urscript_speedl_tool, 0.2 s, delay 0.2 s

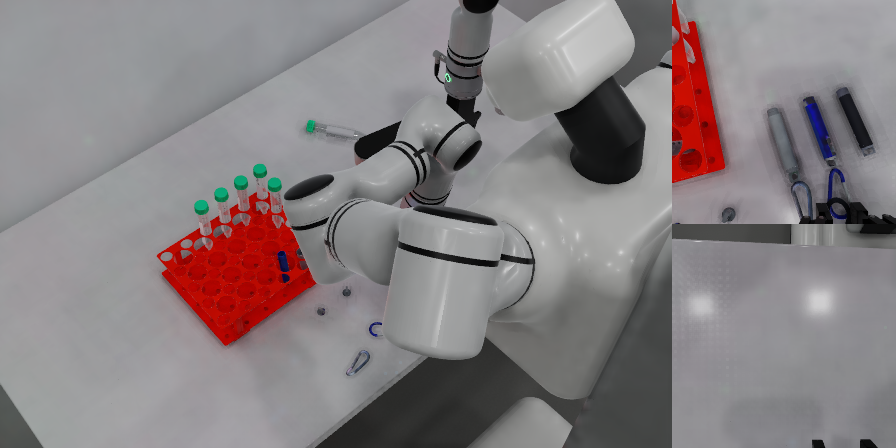R 188 1037 938, 0 100 -1, -72 -1 -70, 33. L 103 1079 765, -9 98 17, 89 0 45, 21. Camera 1118, 0 80 60, 100 0 0

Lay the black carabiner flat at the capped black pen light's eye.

speedl(in_tool([0.000, 0.000, 0.000, 0.00, 0.00, 0.00]), a=5) # right
rq_move(121) # right
speedl(in_tool([0.038, 0.024, 0.060, -0.04, 0.00, 0.09]), a=5) # left
rq_move(255) # left
